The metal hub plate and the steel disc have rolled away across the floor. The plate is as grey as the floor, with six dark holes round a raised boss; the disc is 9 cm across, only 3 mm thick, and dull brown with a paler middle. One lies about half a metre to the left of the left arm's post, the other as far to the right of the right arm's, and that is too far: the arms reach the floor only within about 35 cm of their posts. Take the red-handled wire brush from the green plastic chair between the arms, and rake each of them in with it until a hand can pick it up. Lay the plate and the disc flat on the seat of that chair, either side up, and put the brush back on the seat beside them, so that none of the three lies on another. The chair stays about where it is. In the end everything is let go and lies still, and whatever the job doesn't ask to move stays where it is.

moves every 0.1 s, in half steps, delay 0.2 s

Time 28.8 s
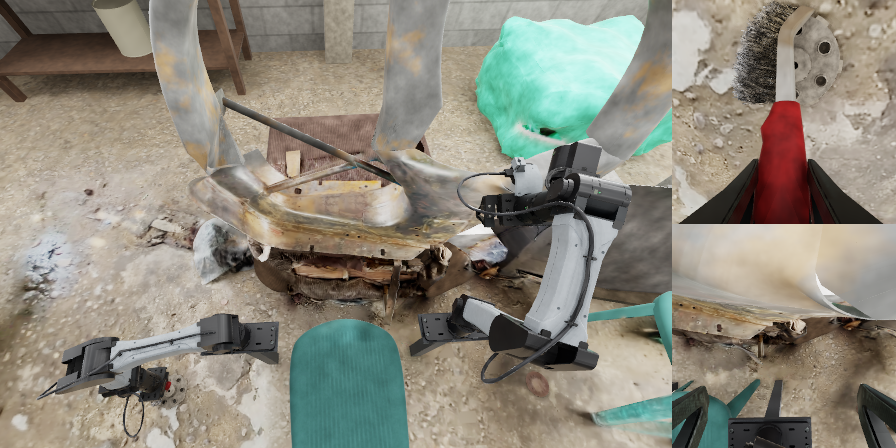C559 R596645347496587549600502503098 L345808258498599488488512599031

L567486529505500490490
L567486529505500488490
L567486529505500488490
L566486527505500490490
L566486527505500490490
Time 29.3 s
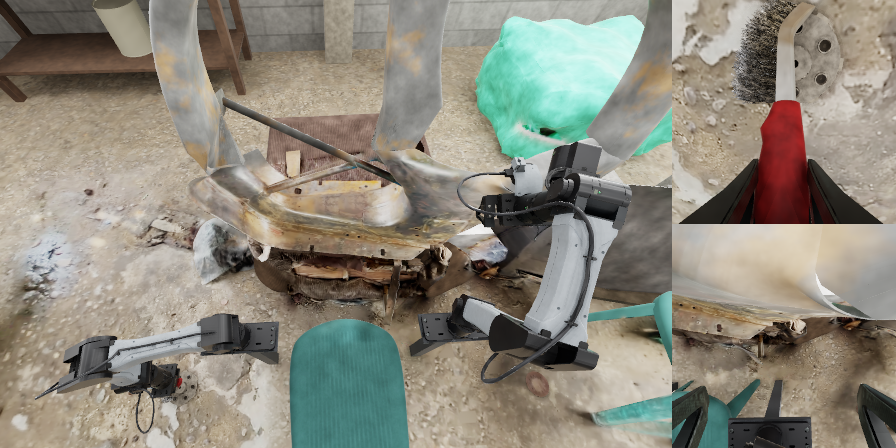C559 R596645347496587549600502503098 L355808261501599488488512599031

L566486527505500490490
L564486527505500490490
L567486529505500490490
L567486529505500490490
L569486528505500488490
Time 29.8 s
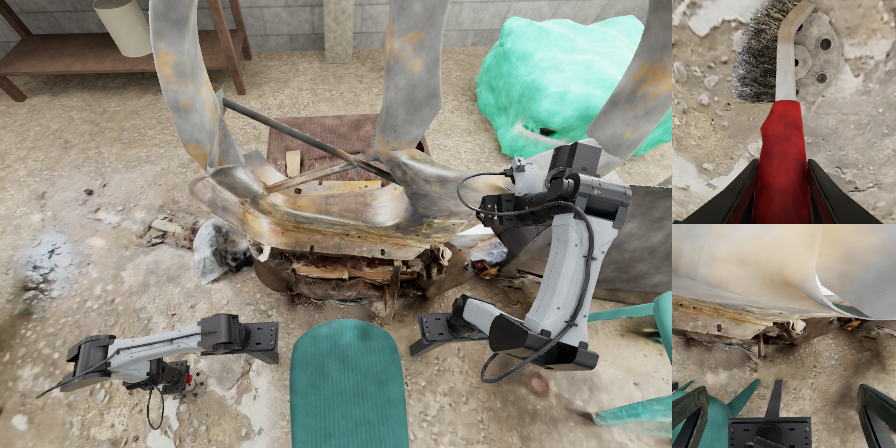C559 R596645347496587549600502503098 L363807263502599489488512599031

L571486528505500488490
L573486528505500488490
L575486530505500488490
L575486530505500488490
L575486528505500488490
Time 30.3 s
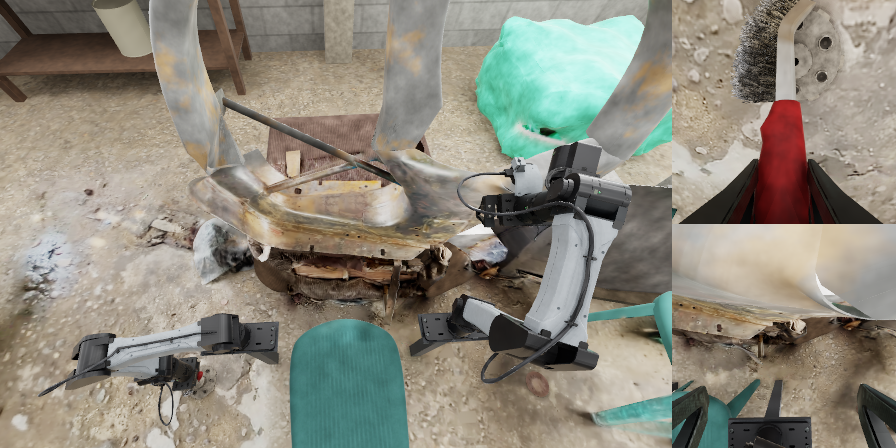C559 R596645347496587549600502503098 L371807266504599489487512599031

L575486528505500488490
L577488528505500486490
L581488529505500486490
L554450522505500488490
L531410513505500488490
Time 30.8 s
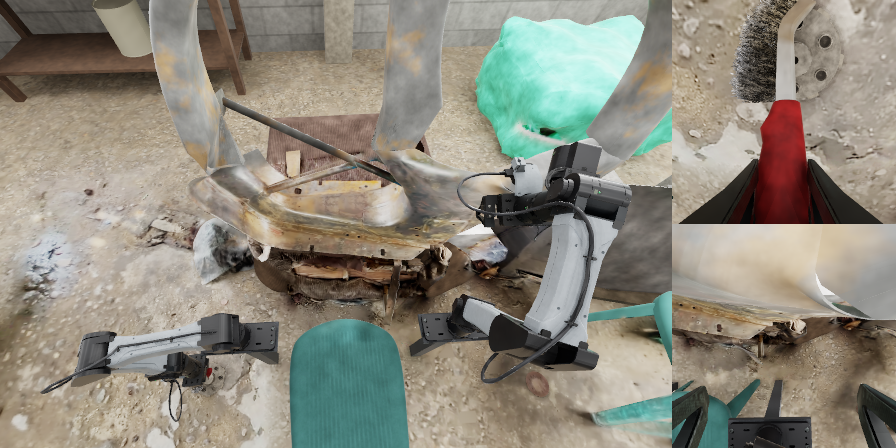C559 R596645347496587549600502503098 L380806269506599489488512599031

L496392520502498494490
L452398524497496510490
L441418541493494517490
L454430550493492517490
L475442560495488512490
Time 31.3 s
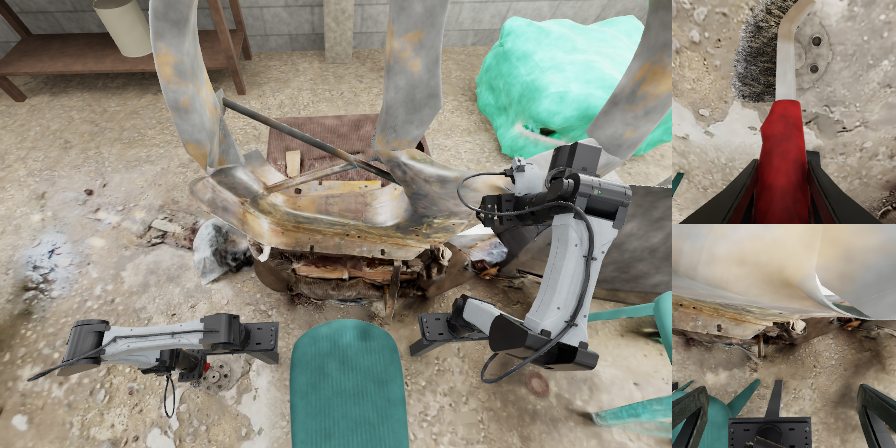C559 R596645347496587549600502503098 L377790273506599488489513599031

L481448562495486514490
L479450564497484516490
L477452566497482518490
L478452568500482520490
L480452570502482522490
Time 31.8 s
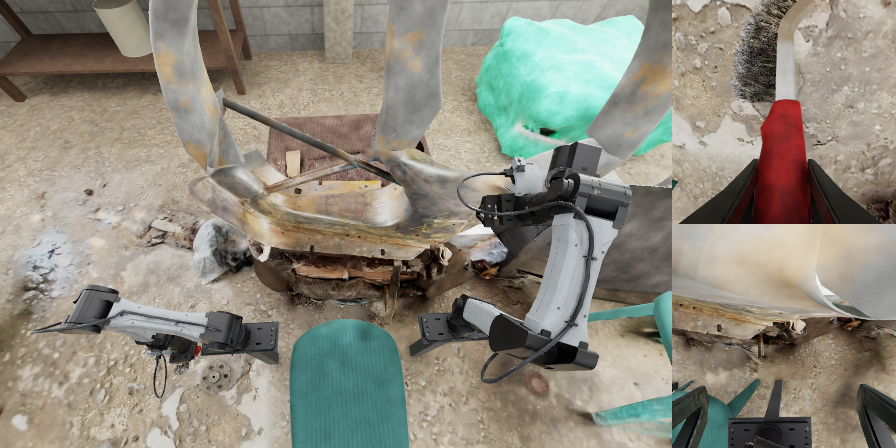C559 R596645347496587549600502503098 L372783285497599485486514598031

L486454569504482522490
L488454569506482524490
L494464545503484516490
L497466540505486514490
L501466538505486514490
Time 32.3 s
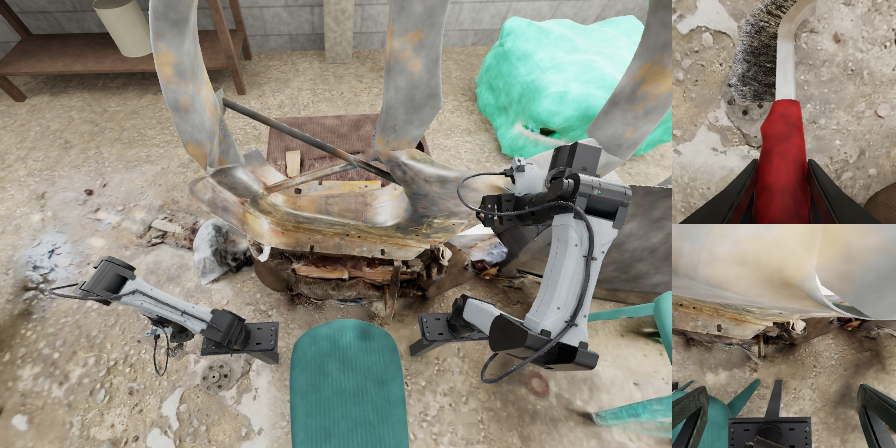C559 R596645347496587549600502503098 L367776301484598486479510597031

L501464542505490514490
L498470530505492512490
L500474522505492510490
L503474518503492508490
L506474522503494508490
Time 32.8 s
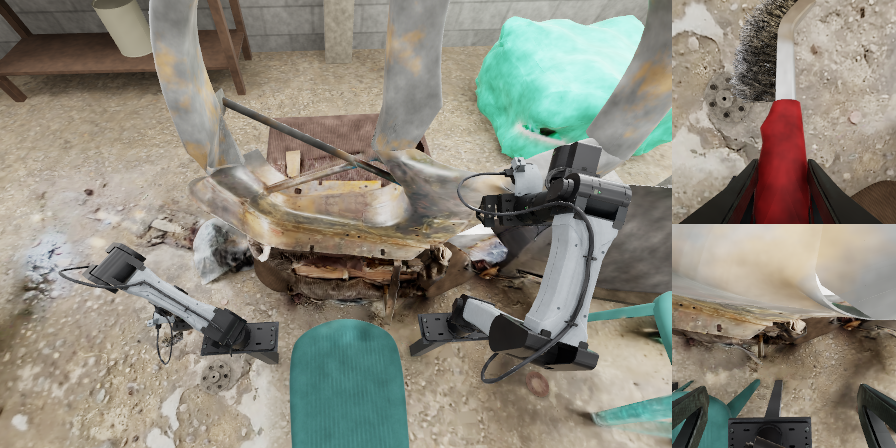C559 R596645347496587549600502503098 L367773308478597489474505596031

L502474520503494508490
L503474516503494508490
L503476514503496508490
L503476516502496506490
L503476514502496506490
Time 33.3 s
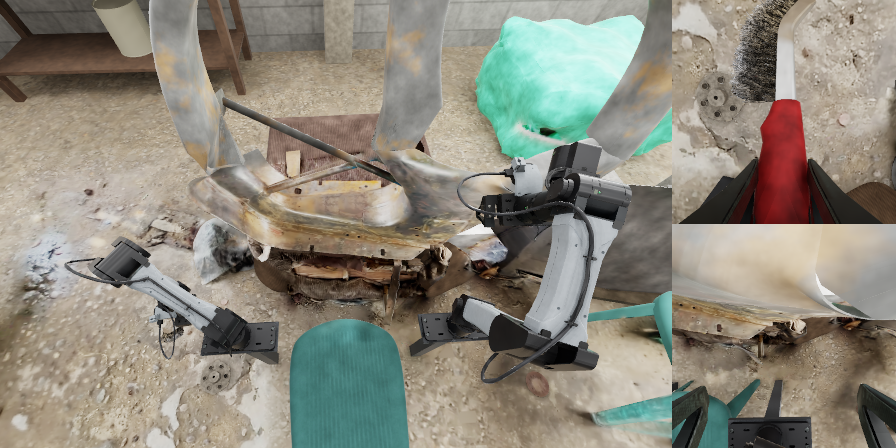C559 R596645347496587549600502503098 L367772312475596490471503596031

L503478510502496506490
L502480502
L504482498
L502482498
L502482498
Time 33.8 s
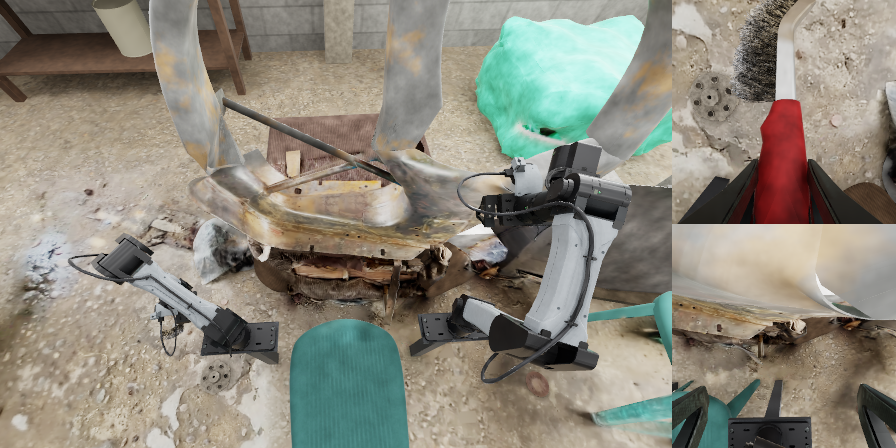C559 R596645347496587549600502503098 L367771314474596491470501595031

L502482500
L500486500
L502492500
L504498500
hold
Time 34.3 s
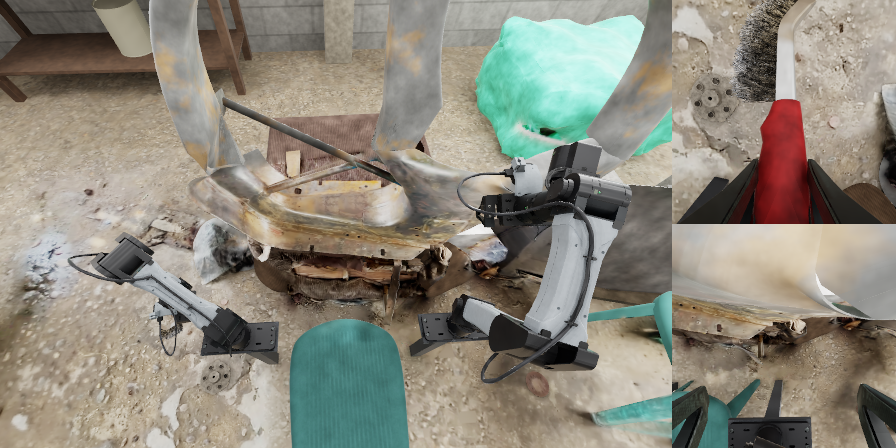C559 R596645347496587549600502503098 L367769314472596491469500595031

hold
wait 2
L490478497496516496490
L479456494489532493490
L470438496489546493490
L462432497489552493490
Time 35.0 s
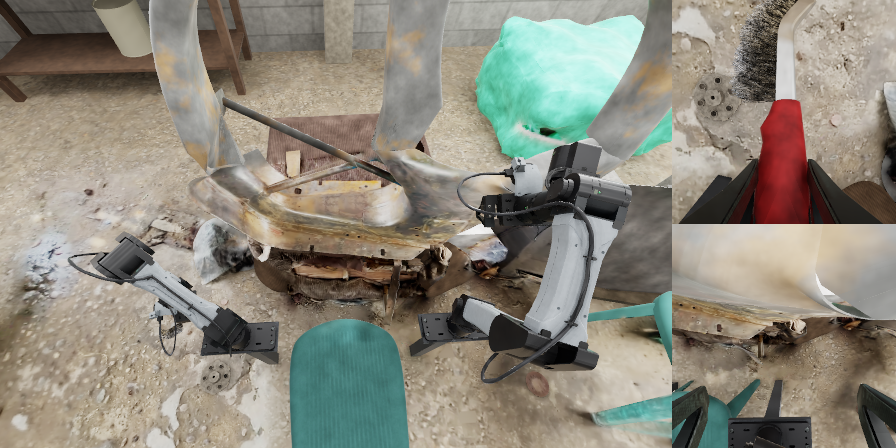C559 R596645347496587549600502503098 L368766314475596489475504597031

L462432499491556493490
L460430501493558493490
L464428501495560492490
L466426501495560492490
L470424500496560494490
